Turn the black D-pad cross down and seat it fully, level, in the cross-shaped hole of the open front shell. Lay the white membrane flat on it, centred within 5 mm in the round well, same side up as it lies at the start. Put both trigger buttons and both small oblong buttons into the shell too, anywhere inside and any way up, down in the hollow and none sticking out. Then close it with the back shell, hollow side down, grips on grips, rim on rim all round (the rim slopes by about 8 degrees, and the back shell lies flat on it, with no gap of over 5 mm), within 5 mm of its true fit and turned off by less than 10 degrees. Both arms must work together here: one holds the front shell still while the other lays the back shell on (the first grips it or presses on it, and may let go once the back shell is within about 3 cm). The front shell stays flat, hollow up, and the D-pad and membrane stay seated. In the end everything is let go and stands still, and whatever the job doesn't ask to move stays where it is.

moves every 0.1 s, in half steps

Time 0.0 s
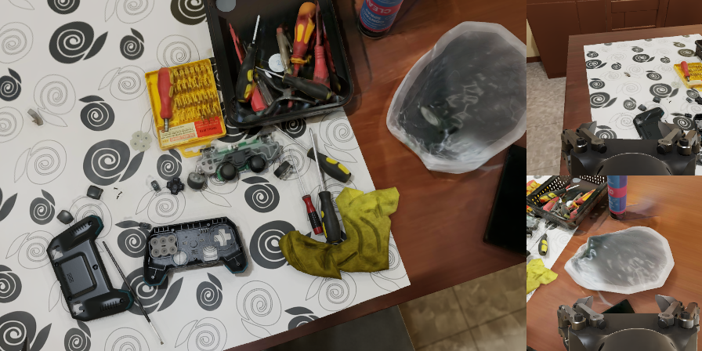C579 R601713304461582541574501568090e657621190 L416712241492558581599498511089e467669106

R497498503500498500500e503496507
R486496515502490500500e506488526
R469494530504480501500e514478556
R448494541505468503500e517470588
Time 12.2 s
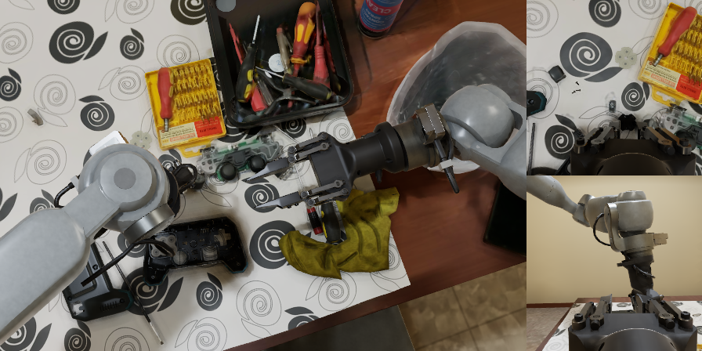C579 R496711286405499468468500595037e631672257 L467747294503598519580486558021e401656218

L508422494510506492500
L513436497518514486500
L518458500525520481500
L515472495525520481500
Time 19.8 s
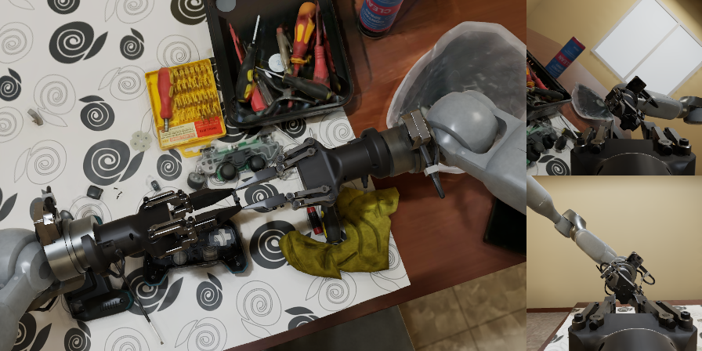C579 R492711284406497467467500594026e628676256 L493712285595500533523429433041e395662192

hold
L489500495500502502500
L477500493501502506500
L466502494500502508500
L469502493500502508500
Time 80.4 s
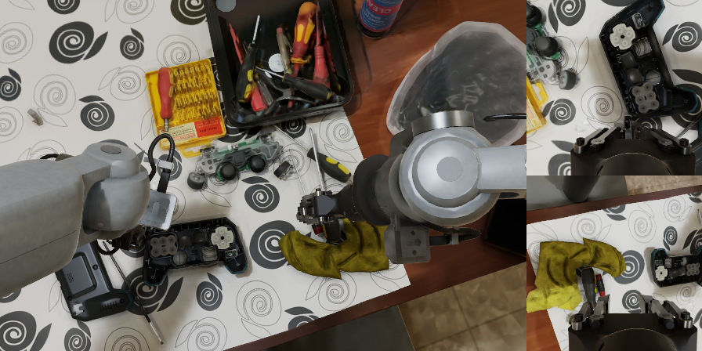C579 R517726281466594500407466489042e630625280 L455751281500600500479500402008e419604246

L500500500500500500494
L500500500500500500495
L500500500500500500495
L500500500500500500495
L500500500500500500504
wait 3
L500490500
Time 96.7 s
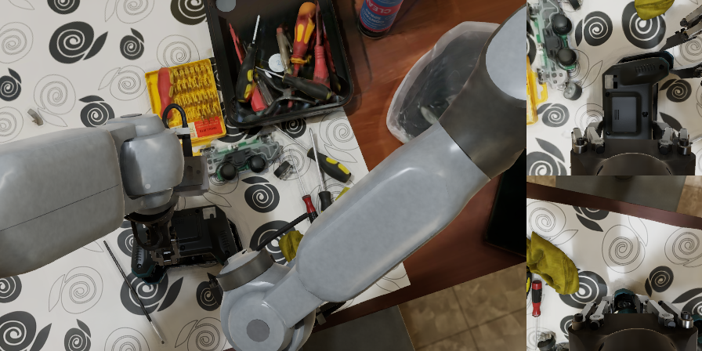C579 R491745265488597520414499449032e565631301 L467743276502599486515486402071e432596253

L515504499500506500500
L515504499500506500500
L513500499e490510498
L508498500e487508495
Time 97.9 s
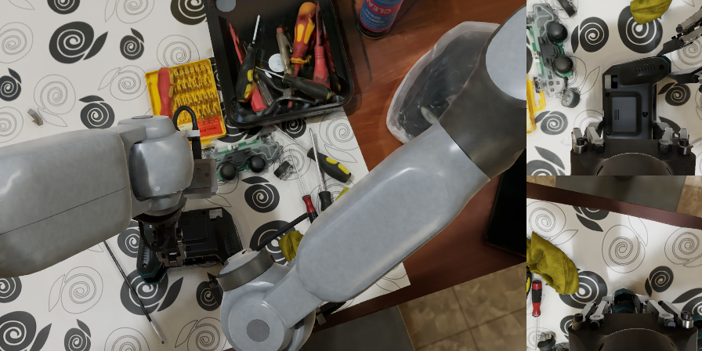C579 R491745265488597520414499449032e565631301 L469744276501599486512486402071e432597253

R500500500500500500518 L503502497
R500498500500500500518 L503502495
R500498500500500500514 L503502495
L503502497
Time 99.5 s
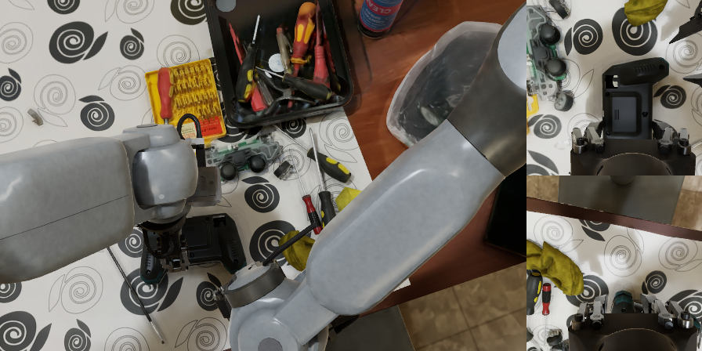C579 R494738261488597520414499449049e565626301 L470745274502599486512486402071e431599253

R501492496
R501490496
R503492497e492482500 L500500498
R503492497e490480500
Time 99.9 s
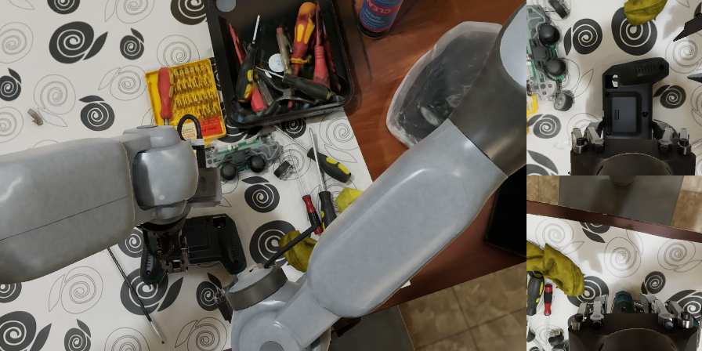C579 R494736260488597520414499450049e565624301 L470745273501599486512486402071e431599253

R501492496
R501492494 L502500500
R501492494 L500502500
R501492496 L500502498
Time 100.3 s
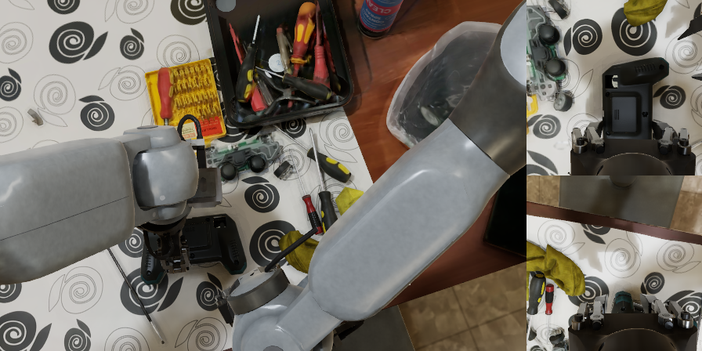C579 R495735259488597520414499449049e564622301 L470745273501599486512486402071e431599253

R501492496
R503492497
R503492497
R500494498e494488499
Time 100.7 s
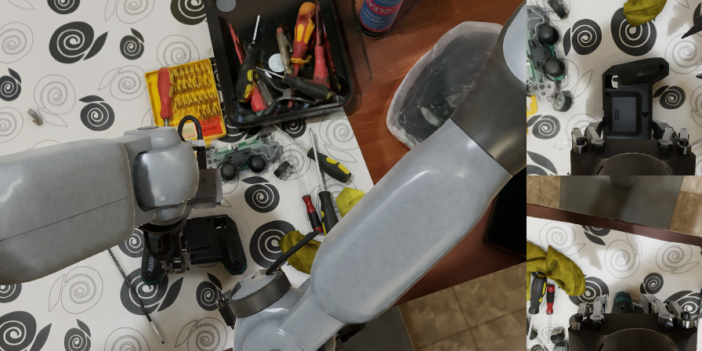C579 R495734258488597520414499449049e564622301 L471745273502599486512486402071e431599253

Re494490499
hold
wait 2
L500502500
L500504500
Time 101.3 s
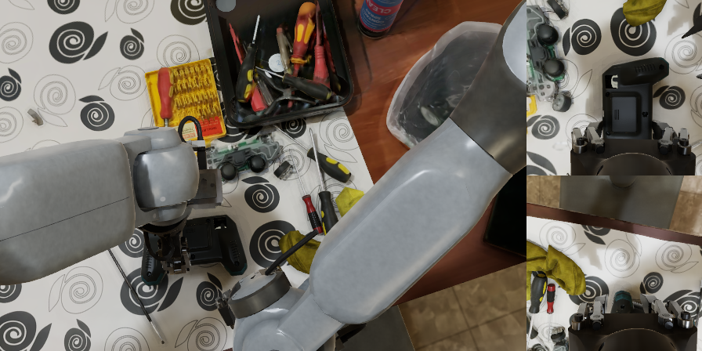C579 R495733259488597520414500449049e563621301 L471745273502599486512486402071e431599253

L500506500
L500508500
L498504502
hold
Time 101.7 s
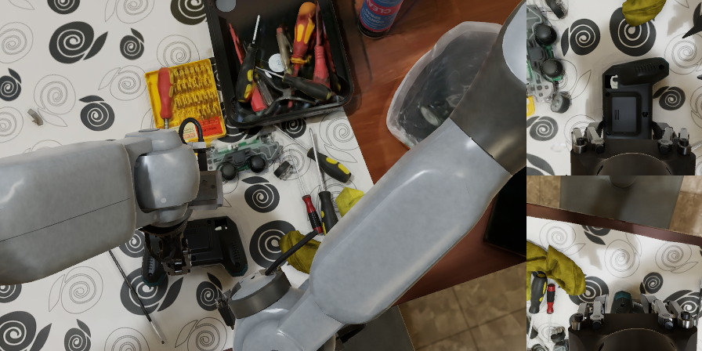C579 R495733258488597520414499449049e563621301 L471746273502599486512486402071e430600253

hold
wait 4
L498502502500500500514
L498502502500500500511
L500500500500500500508
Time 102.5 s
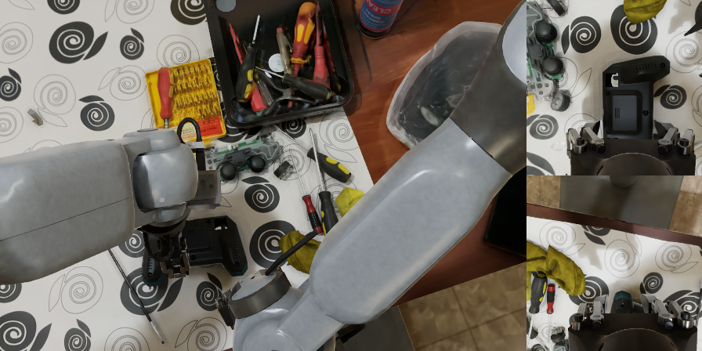C579 R495733258488597520414499449049e563621301 L470746273501599486512486402080e430600253

hold
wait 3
L504490501
L502482502
L501462506
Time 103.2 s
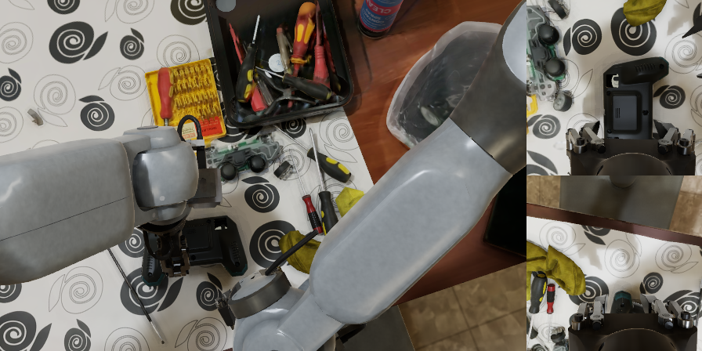C579 R495733258488597520414499449049e563621301 L470744273501599486512486402081e431597252

L501446506
L500436510
L498434510
L499460506
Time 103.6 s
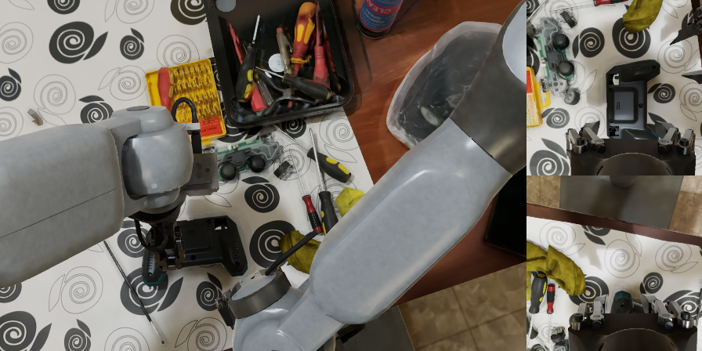C579 R495733258488597520414499449049e563621301 L470732275501599486512486402081e430589249

L502488502
L501500496
hold
hold
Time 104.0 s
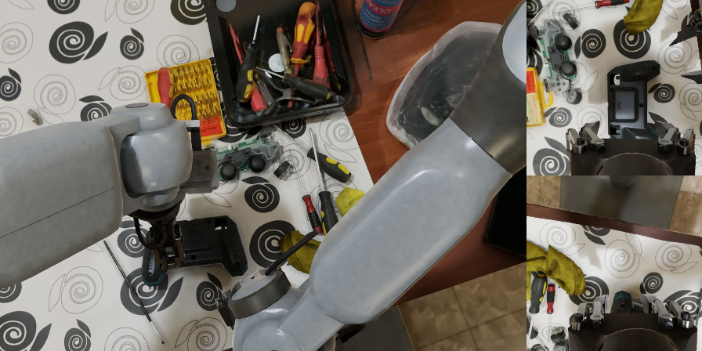C579 R495733258488597520414499449049e563621301 L470731275501599486512486402081e430588248

hold
hold
hold
hold
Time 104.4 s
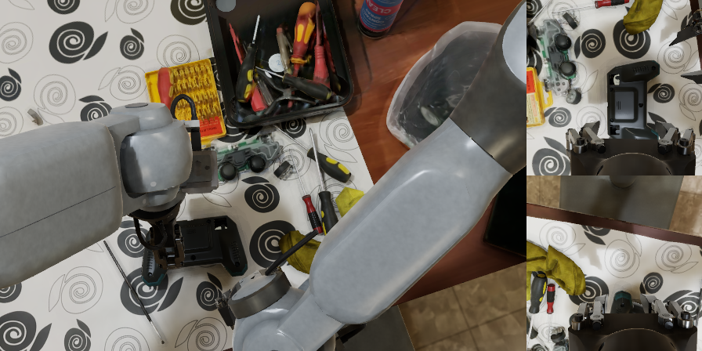C579 R495733258488597520414499449049e563621301 L470731275502599486512486402081e430588248

hold
hold
hold
hold
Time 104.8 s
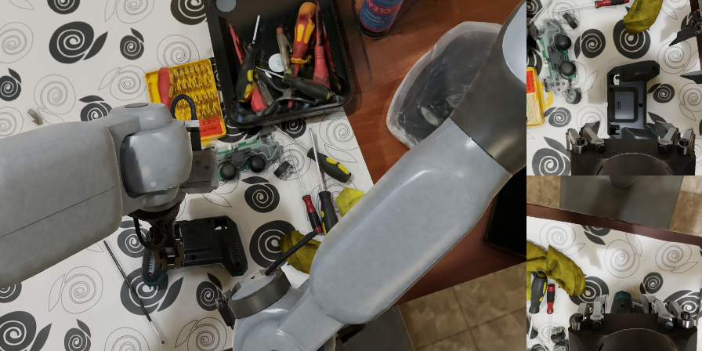C579 R495733258488597520414499449049e563621301 L470731275502599486512486402081e430588248

hold
hold
hold
hold
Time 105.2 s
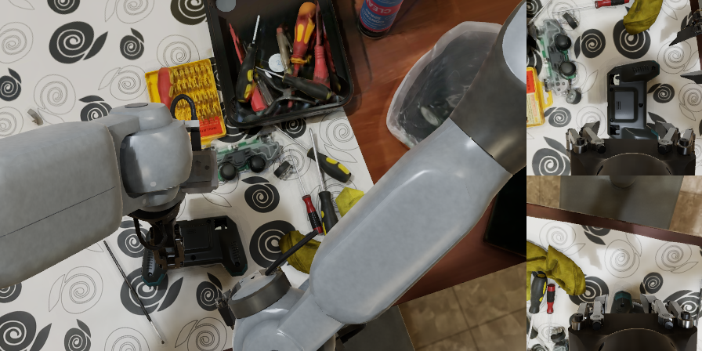C579 R495733258488597520414499449049e563621301 L470731275502599486512486402081e430588248

done
